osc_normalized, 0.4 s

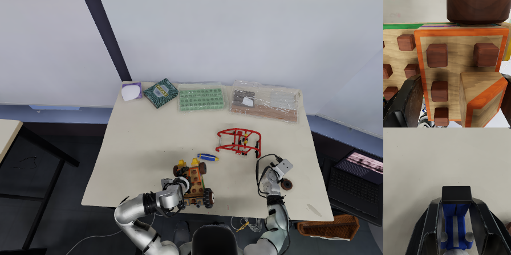R 391 -379 43, 53 -66 -54, -78 -62 0, 25. L 297 85 171, 60 -24 -77, 80 24 55, 63. Camera 71 60 1021, 48 2 -88, 4 -100 0

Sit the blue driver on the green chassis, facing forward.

[-0.007, -0.005, 0.176, -0.041, 0.070, 0.072, 0.78, 0.000, 0.000, 0.000, 0.000, 0.000, 0.000, -0.24]
